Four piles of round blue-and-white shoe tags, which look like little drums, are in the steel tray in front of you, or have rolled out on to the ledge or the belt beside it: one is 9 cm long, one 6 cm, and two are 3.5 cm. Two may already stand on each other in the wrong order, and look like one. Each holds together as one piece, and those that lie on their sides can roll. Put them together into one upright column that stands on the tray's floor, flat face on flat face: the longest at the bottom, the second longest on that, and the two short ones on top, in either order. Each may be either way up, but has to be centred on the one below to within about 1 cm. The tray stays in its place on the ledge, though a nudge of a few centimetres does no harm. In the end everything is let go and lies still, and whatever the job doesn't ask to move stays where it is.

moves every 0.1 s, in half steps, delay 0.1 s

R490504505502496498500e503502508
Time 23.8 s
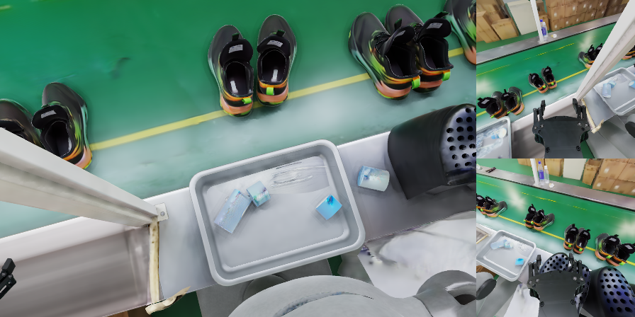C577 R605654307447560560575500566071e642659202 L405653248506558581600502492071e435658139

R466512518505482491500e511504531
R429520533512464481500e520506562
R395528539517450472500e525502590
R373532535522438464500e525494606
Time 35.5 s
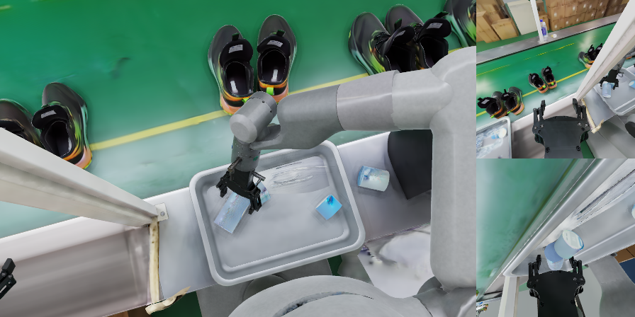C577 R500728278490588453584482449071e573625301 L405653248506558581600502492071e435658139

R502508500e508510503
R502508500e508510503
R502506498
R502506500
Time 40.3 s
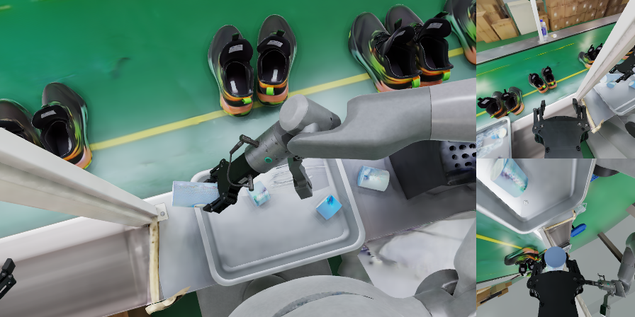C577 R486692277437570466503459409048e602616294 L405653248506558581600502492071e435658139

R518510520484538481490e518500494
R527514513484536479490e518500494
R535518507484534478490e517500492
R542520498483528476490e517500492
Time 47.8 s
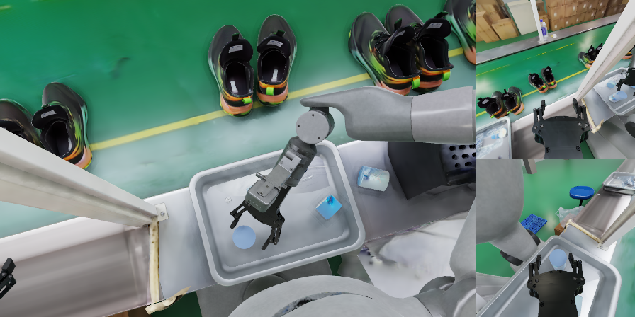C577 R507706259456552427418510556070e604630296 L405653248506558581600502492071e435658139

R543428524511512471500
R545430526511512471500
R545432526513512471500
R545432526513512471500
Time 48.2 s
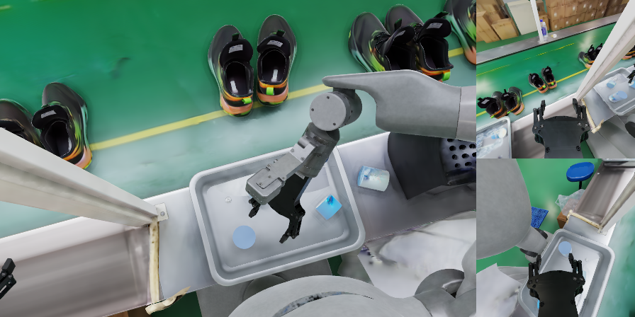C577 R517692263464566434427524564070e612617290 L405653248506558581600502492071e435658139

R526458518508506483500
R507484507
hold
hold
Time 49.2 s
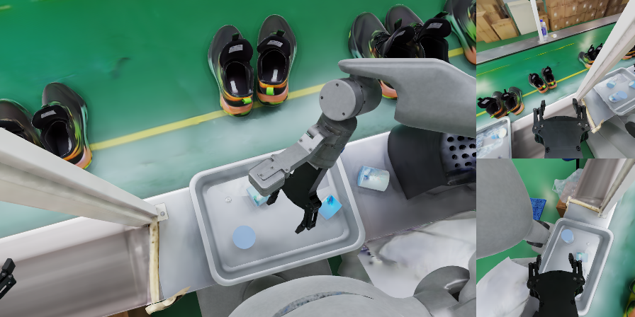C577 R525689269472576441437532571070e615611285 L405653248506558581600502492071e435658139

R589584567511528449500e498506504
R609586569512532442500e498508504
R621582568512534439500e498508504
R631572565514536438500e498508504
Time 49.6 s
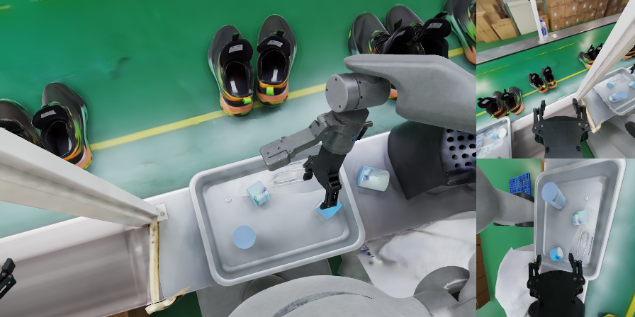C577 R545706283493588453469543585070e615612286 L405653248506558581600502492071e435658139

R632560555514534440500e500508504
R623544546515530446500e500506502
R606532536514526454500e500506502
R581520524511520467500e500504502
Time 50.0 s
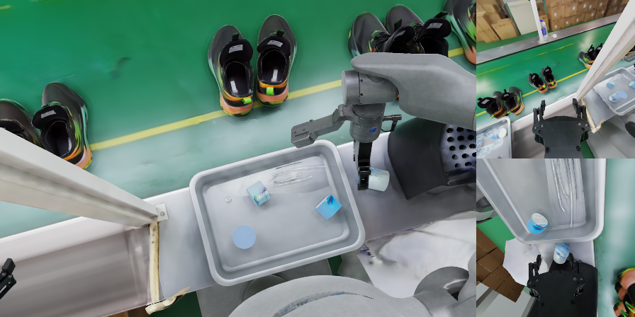C577 R571717294521590462508537592070e615614286 L405653248506558581600502492071e435658139

R549510511504512481500e500502500
R521504506501504492500e500502500
R504502504
hold
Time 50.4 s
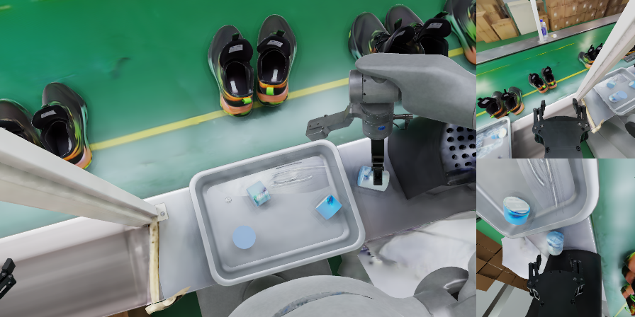C577 R580719297529588463519533592070e615614287 L405653248506558581600502492071e435658139

hold
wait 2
R502510498
R504520496500502500500
R503522492
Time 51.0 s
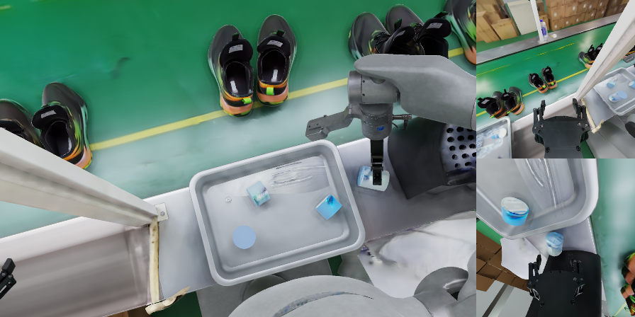C577 R580720297529588463519532593070e615615287 L405653248506558581600502492071e435658139

R501516494
R499514494
R499516494
R499516492
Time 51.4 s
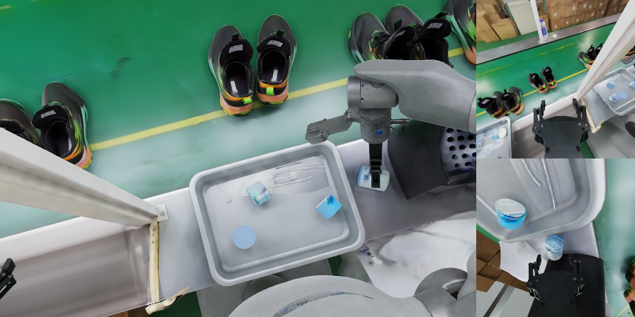C577 R580723296529588463520532592070e616618288 L405653248506558581600502492071e435658139

R499514492
R499512492
R499510494
R497508494
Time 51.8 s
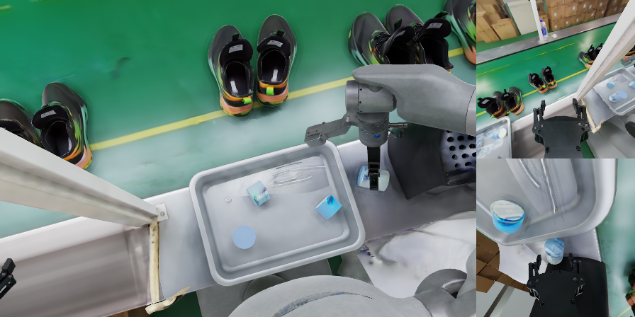C577 R580726295529588463520533592070e616620288 L405653248506558581600502492071e435658139

R498508496
R500510496
R500508496
R500508496
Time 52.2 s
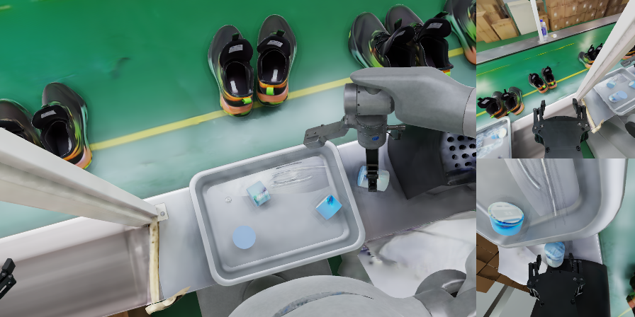C577 R580728294529588463520533592070e616621289 L405653248506558581600502492071e435658139

R500506496
R500506496
R500506496
R500506496
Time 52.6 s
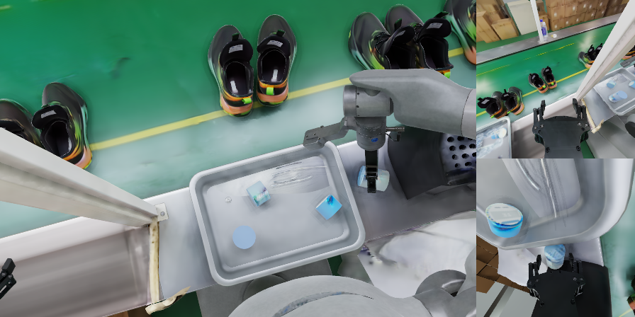C577 R580729294529588463520533592070e616622289 L405653248506558581600502492071e435658139

R500506496
R500506496
R500506496
R500506498
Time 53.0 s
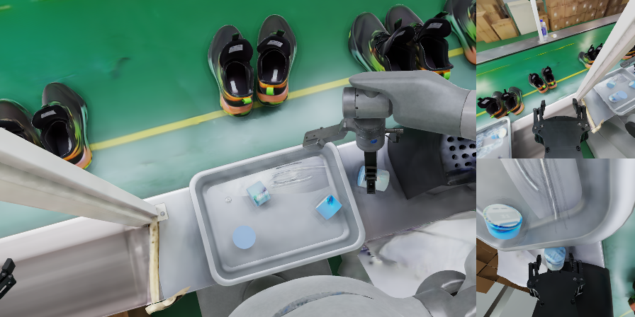C577 R580730293529588463520533592070e616623289 L405653248506558581600502492071e435658139

R500506498
R498506498
R498504496
hold
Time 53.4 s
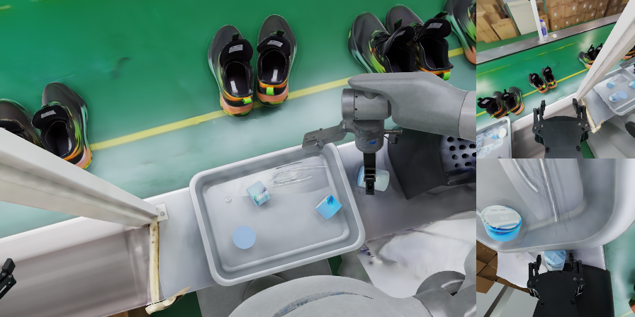C577 R580731293529588463520533592070e616624289 L405653248506558581600502492071e435658139

hold
hold
hold
R500502500500500500462
R500502500500500500462
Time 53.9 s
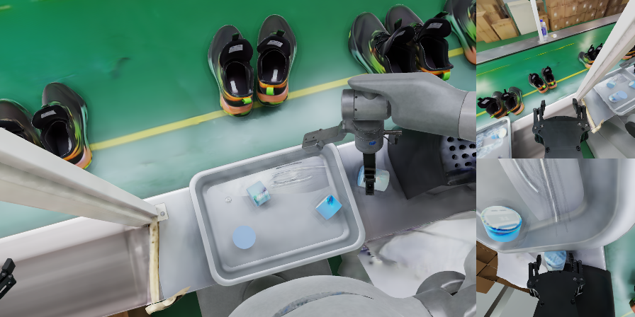C577 R580731293529588463520533592065e616624289 L405653248506558581600502492071e435658139

R500500500500500500473
R500500500500500500485
R500500500500500500485
R500500500500500500485
R501482506
R501466512
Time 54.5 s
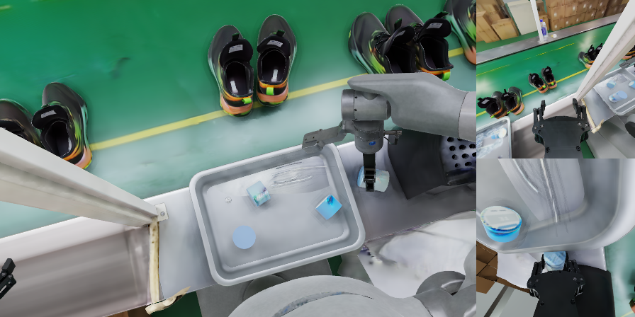C577 R580730293529588462520533592048e617622289 L405653248506558581600502492071e435658139

R491434527497492514490
R480408538495484527490
R487436533500490516490
R498480516
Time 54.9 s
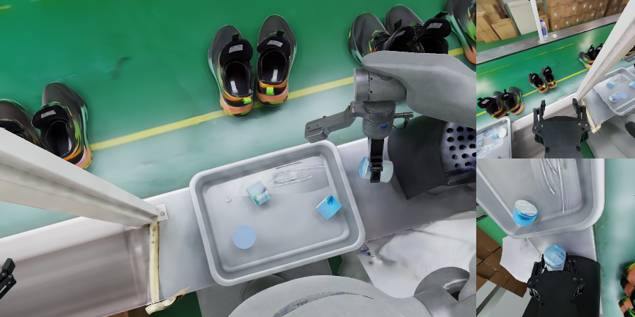C577 R577718297521589460510538592048e617615286 L405653248506558581600502492071e435658139

hold
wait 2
R484494498499494506490e496496500
R434478484494482521490e490492503
R374452464492468541490e482488506
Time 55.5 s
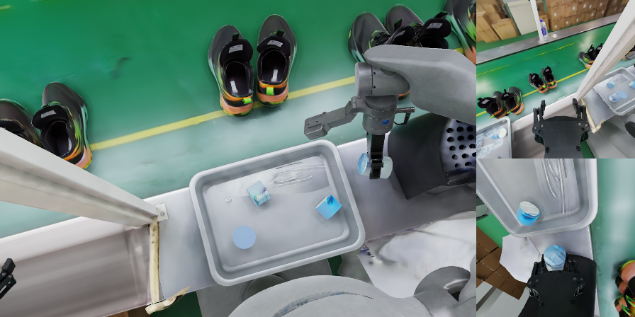C577 R574716297518590460505539592048e617613285 L405653248506558581600502492071e435658139

R335428438487454556490e477484508
R326406413486444562490e471480509
R339396394486442560490e469480509
R370398388485446554490e471482507
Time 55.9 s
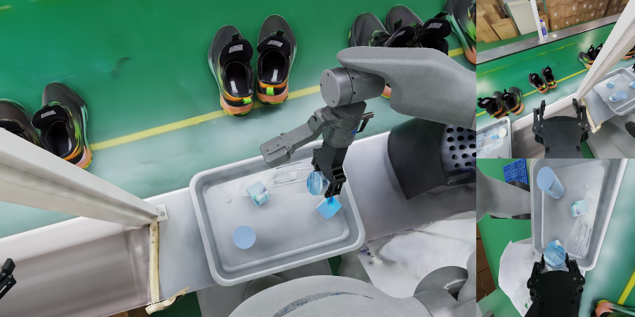C577 R541700282497588453459541581048e612610287 L405653248506558581600502492071e435658139

R408414401488456543490e476484504
R449446435493472527490e486490501
R481478474499488510490e494496501
R497494494
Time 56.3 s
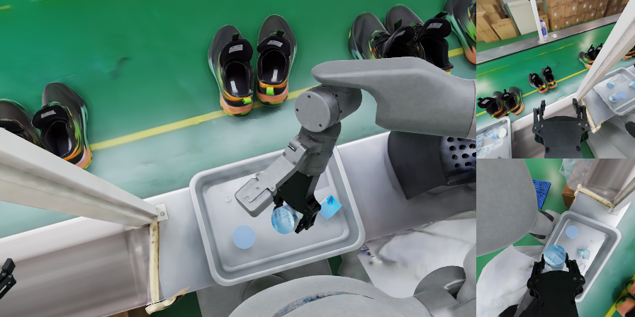C577 R524686265487582444430532563048e608608288 L405653248506558581600502492071e435658139

hold
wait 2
R498502500498498502490e498502502
R490510499495496507490e495508507
R482520498491496511490e491516513
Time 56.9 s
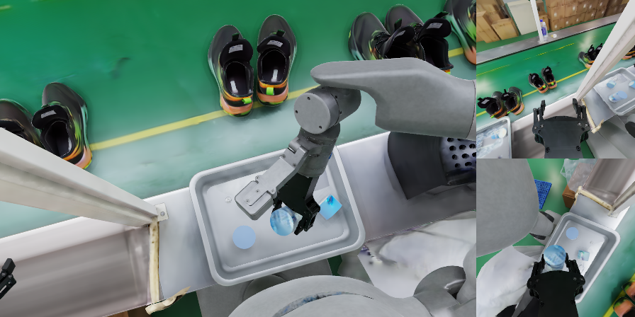C577 R524686265487582444428531562048e608608288 L405653248506558581600502492071e435658139

R473530495488494517490e490524517
R469536493484492524490e486532521
R465538489481492528490e484538524
R462540486479494530490e484542524
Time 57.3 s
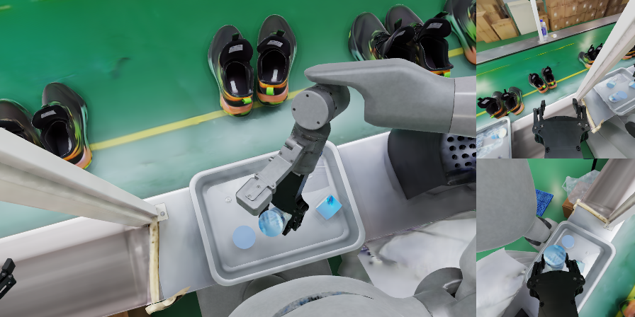C577 R517691264478574436420524555048e606613291 L405653248506558581600502492071e435658139

R462540482479496530490e484546524
R464538479477500532490e484548522
R468534479477502532490e486548520
R474530480479502528490e485548516
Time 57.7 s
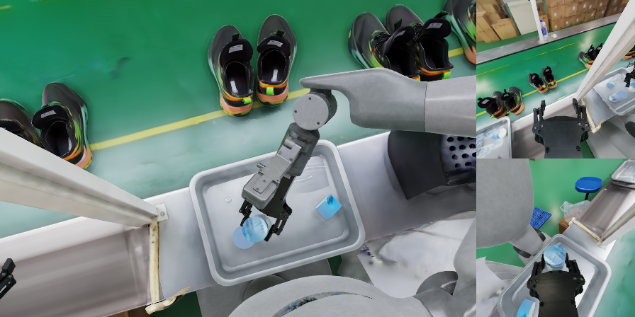C577 R509698261463556426414510550048e603622296 L405653248506558581600502492071e435658139

R478522482480502526490e487544513
R482518484484504522490e489536509
R489514489487504515490e493528507
R495510492493502507490e494518505
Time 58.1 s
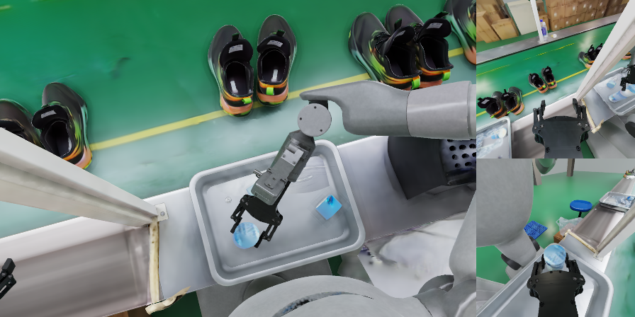C577 R505701258453539421414500551048e601629298 L405653248506558581600502492071e435658139

R498506496e496508502
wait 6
R500502500
R500504500
R500506500
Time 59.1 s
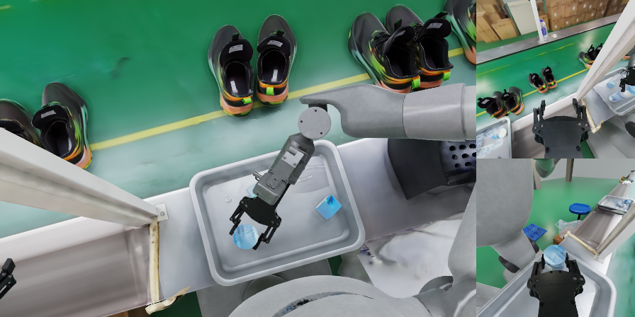C577 R504703257452536420415500552048e600632298 L405653248506558581600502492071e435658139

R500506502e508518499
R500506502e510520499
R498502502
R498504500
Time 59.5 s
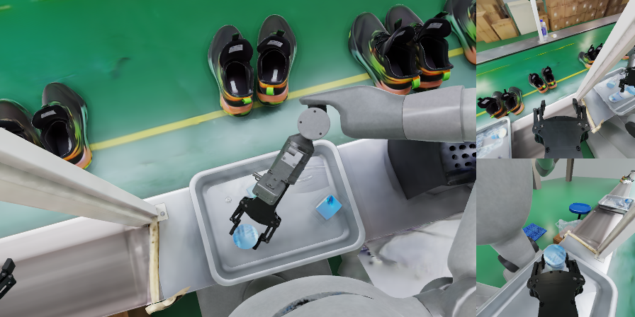C577 R504704257452536420414500552048e601634298 L405653248506558581600502492071e435658139

R500506502
R500506500
R500504500
R500504500
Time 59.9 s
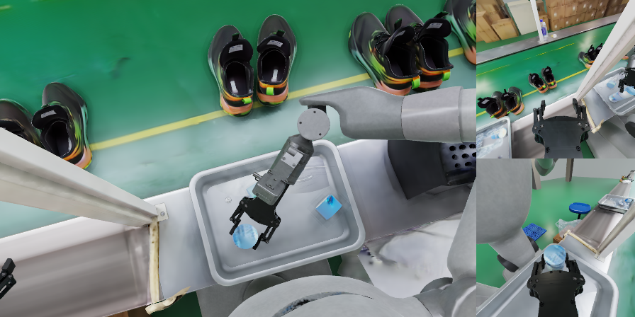C577 R504705257452536420415500552048e601635299 L405653248506558581600502492071e435658139

R500506500e506514499
R500500500
R500500500
hold
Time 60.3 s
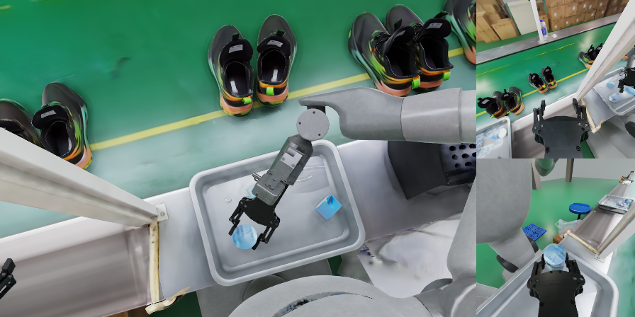C577 R504705257452536420415500552048e601636298 L405653248506558581600502492071e435658139

hold
R500500500500500500524
R500500500500500500524
R500500500500500500519
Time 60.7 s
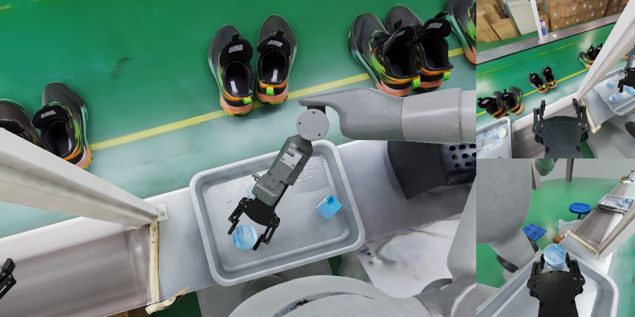C577 R504705257452536420415500552059e601636298 L405653248506558581600502492071e435658139

R500500500500500502505
hold
hold
hold
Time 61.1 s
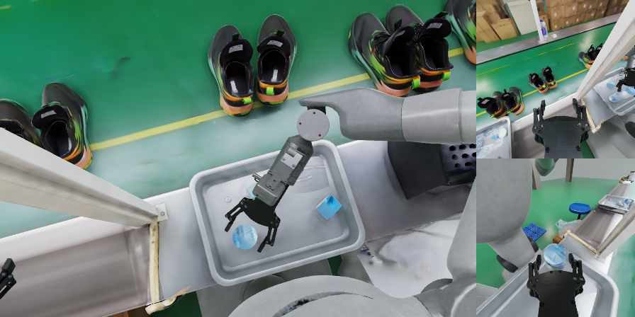C577 R504705257452536420414500552070e602636298 L405653248506558581600502492071e435658139

R500482502
R500464502
R507442513509500485500
R515428525515502470500
R520424540519504470500
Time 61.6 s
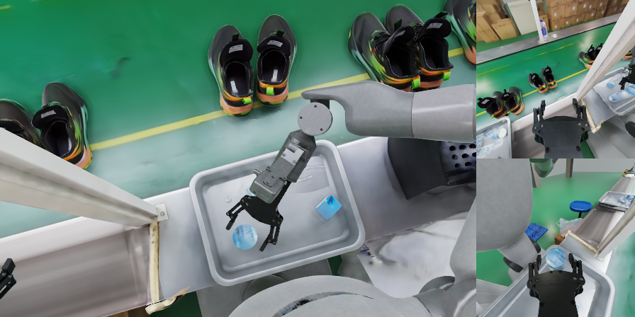C577 R505697258454542421415506553070e604630297 L405653248506558581600502492071e435658139

R527430548519504470500
R515458531512502483500
R501484512506500497500
hold
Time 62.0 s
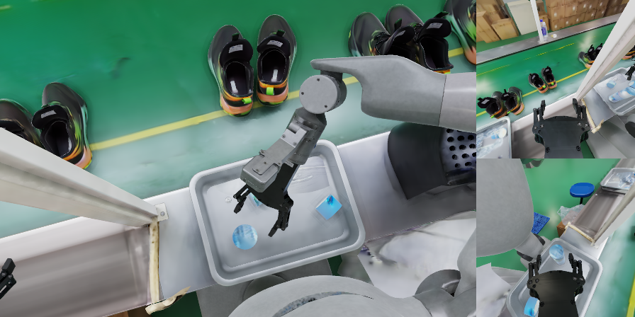C577 R509686265461556427418515555070e606618293 L405653248506558581600502492071e435658139

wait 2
R500506502502500496500e494498503
R500520502505500489500e486498505
R500536504510500479500e477498508
R501550508515502472500e467498513
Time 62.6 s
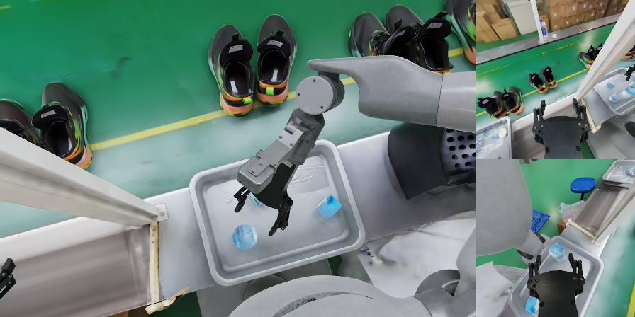C577 R509690265466562430420519556070e603617294 L405653248506558581600502492071e435658139

R501562512519502466500e457498514
R506570516524504461500e449500515
R506572521528504461500e445502516
R509568525532504461500e439504514
